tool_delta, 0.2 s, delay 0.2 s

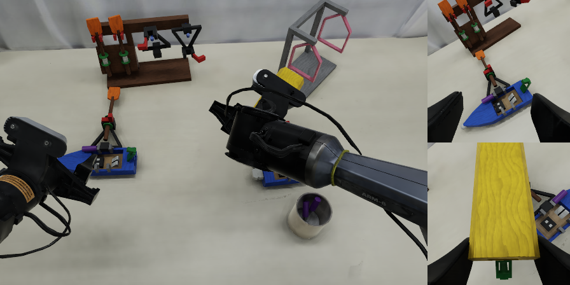R 85 526 344, 15 81 56, 84 20 -51, 58. L -228 498 284, 15 57 80, 88 30 -38, 69. Camera 713, 1 85 52, 100 -2 0

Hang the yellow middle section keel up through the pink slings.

R511497551486520490488 L476480498504480478501
